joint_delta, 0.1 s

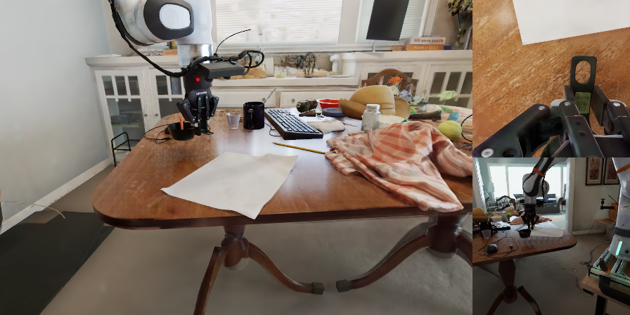R joints 15 23 -4 -120 5 145 -101, 577 111 77, 1 1 -100, -95 -31 -1, 23. Camera 280 -522 265, 51 78 -37, 83 -55 -2

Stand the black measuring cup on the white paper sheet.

R503488496492491489506477
